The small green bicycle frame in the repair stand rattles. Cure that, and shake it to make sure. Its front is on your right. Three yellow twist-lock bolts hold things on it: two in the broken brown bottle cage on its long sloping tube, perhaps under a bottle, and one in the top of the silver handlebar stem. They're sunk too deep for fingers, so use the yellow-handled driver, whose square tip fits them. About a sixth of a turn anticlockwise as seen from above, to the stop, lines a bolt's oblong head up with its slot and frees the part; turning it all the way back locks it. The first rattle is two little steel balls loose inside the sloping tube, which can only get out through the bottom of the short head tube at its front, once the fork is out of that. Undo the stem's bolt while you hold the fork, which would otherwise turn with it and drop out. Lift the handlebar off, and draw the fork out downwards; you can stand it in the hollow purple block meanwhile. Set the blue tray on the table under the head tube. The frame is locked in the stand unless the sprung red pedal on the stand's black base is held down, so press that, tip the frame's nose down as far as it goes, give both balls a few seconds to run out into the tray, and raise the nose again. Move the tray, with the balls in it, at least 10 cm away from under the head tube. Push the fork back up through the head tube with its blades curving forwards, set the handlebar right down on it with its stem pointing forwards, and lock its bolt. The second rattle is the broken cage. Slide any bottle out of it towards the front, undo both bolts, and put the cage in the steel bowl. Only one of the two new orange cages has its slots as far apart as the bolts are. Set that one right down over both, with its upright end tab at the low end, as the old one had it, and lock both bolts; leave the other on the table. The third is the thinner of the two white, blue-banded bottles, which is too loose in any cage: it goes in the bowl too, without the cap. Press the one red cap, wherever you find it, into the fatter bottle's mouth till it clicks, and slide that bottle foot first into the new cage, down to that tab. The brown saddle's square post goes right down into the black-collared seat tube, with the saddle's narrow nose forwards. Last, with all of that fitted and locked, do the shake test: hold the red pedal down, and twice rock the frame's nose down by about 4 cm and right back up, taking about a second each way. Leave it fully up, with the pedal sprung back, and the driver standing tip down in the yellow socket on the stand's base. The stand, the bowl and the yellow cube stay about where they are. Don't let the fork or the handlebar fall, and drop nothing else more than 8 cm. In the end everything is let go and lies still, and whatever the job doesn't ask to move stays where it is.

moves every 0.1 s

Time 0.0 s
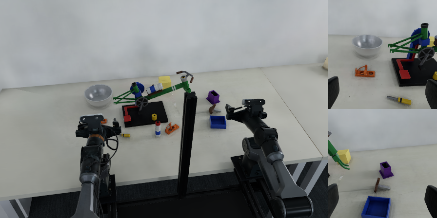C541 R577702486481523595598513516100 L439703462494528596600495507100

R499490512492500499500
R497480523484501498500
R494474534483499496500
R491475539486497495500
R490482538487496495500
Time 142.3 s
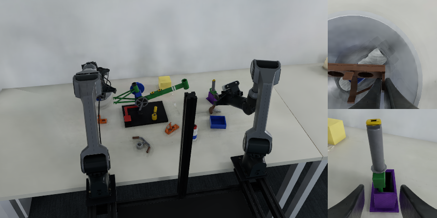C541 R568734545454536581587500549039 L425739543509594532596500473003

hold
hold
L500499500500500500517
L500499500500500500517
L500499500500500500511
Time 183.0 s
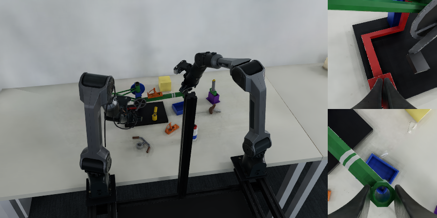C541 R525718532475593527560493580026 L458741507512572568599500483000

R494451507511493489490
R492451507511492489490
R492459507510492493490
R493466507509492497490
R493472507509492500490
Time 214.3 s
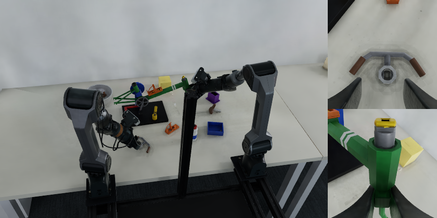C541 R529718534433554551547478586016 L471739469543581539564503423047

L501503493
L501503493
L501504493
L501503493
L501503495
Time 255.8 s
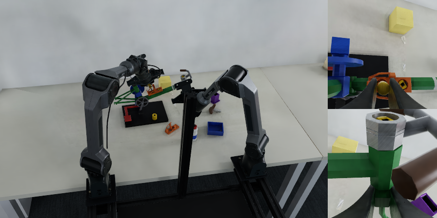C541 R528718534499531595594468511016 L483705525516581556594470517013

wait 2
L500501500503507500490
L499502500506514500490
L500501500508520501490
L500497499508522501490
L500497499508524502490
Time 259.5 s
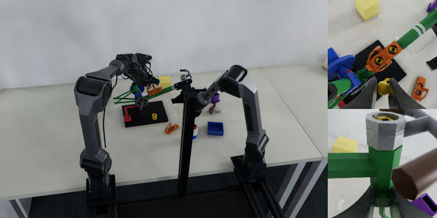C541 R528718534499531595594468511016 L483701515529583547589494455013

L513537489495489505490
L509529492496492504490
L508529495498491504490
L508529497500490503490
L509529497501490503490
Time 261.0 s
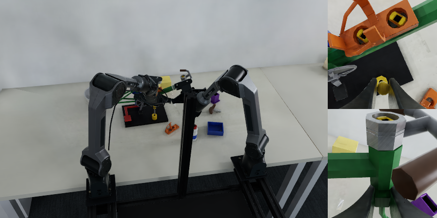C541 R528718534499531595594468511016 L490725513509586551598500482013

L500504501
hold
hold
hold
L499502501
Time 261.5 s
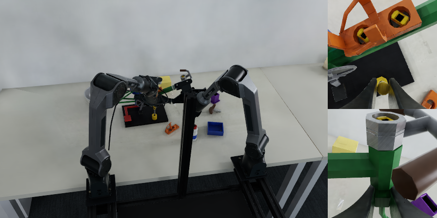C541 R528718534499531595594468511016 L490726514509585551599500483013

L499504501
L499506501
L499507501499500501490
L499507501
L499506501499499501490
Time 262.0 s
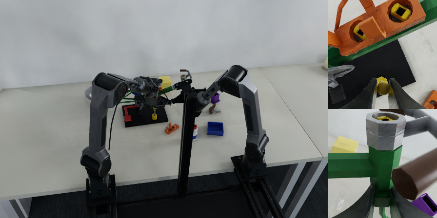C541 R528718534499531595594468511016 L490728514509586551598501482013

L499507502498499501490
L499509502
L499509502
L499508503498499501490
L499508503
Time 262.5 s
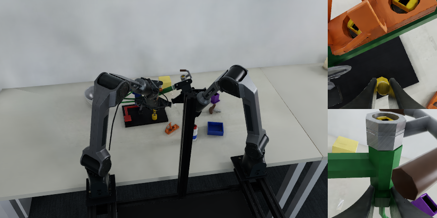C541 R528718534499531595594468511016 L490732514507587549598502482013

L499508503498499501490
L499504503
L499501502
L498501502
L498501502
L498501502
L499501501
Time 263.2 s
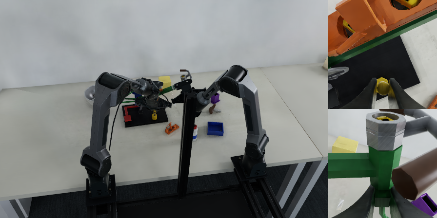C541 R528718534499531595594468511016 L490733514507587548598502483013

hold
hold
hold
R502504500499496500490 L500501501500500501518
R504508501497492500490 L500501501500500501518
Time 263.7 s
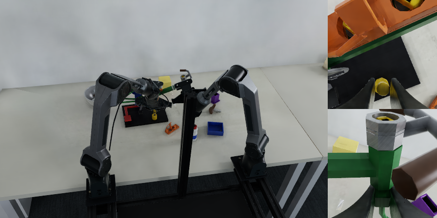C541 R528718534497531595594468513016 L490734515506588547599502483023

R503507501497493500490 L498488493500501500512
R502507500497496500490 L496471486
R502507500 L495470485501501499500
R503507499 L483476485505502495489
R504507499 L471483486508504492489
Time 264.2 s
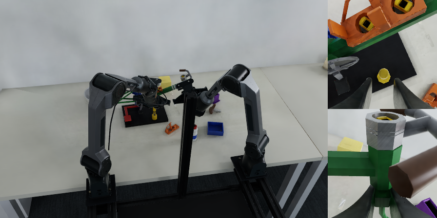C541 R528718534492531595593468518016 L487727511509586549598500481021

R504507499 L466486489510505491494
R503506499 L464492494511503493490
R502506499 L464499495512501495490
R502506499 L464504495511500497500
R502505499 L473502497509500498500
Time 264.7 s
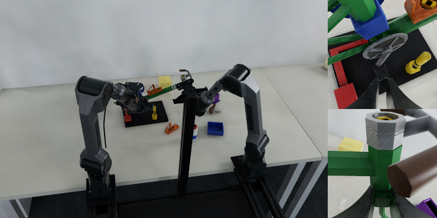C541 R528718534492531595593468519016 L471728508516579559598495480008

R502505499 L478502497508500500492
R502505499 L481502497506499501492
R502504499 L483503497505499502500
R502503499 L485503497505498501500
R501503499 L488502497504498501500
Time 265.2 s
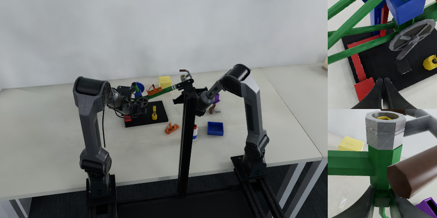C541 R528719534492532594593468519016 L463730507515576563598498479000

R501503499 L489502497504498501500
R501502499 L490502498503498501500
R501502499 L491502498502498501500
R501502499 L491503498
R501502499 L491504497502498500500
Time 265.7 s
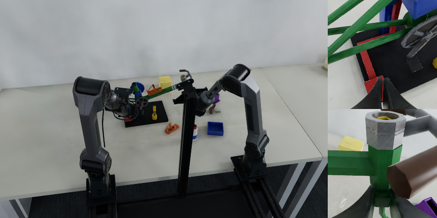C541 R528719534492532594593468519016 L460731506512575565598500481000

R501502500 L493503497
L497501497
L499500498
L499500498
L499500498
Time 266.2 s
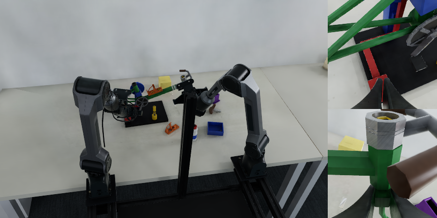C541 R528719534492532594593468519016 L459732506512574566598500482000

L499500497
L499500498
hold
hold
hold
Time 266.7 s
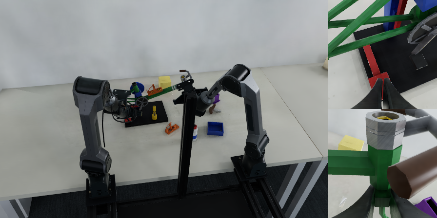C541 R528719534492532594593468519016 L458732506512574566598500483000

hold
hold
R500500500500500500525
R500500500500500500525
R500498500500500501517
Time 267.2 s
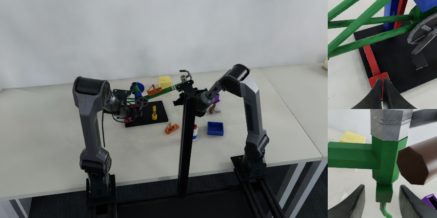C541 R528721534491534593592468520038 L458732506512574566598500483000

R500494501
R500493502
R500493502
R500494501
R500491487
R500488472
R501490471
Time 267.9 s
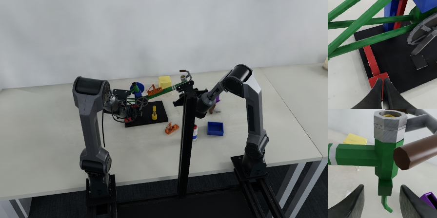C541 R528719529490533594593469521039 L458732506512574566598500483000

R499495468499500503500
R496499465497499506500
R494501459495498509500
R496502472496499507500
R499499471496499509500
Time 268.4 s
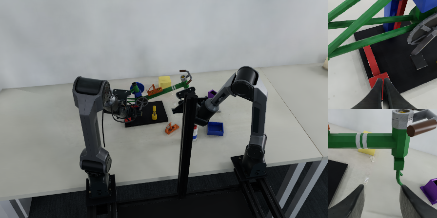C541 R525718515484536592594476525039 L458732506512574566598500483000

R500497466496499511500
R500496459495499514500
R501497471496500511500
R505499471495500511500
R508500466494499512500
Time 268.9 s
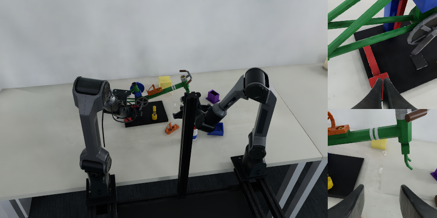C541 R525716501476539589595493529039 L458732506512574566598500483000

R510501459492498513500
R508501472494499509500
R510508475494500506500
R513515472493499505500
R515518468492499505500
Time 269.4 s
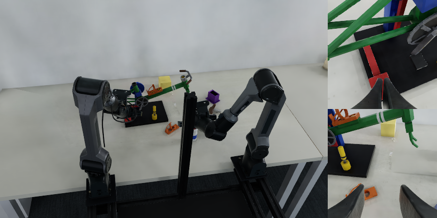C541 R528719487467544584594506533039 L458732506512574566598500483000

R513514475494500504500
R512514482497501500500
R512515487498501497500
R512516489499501495500
R511516491500501495500
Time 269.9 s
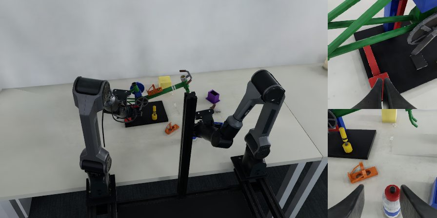C541 R532724479467548581594507534039 L458732506512574566598500483000

R510513493500501495500
R509511495500501496500
R508509496500501497500
R508509497500501497500
R508509497500501497500
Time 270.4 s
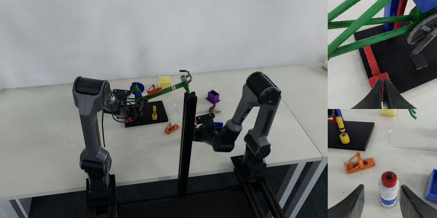C541 R534728476468550581594504535039 L458732506512574566598500483000

R508509496501501496500
R507507498501501497500
R506505500
R505503501
R504502501
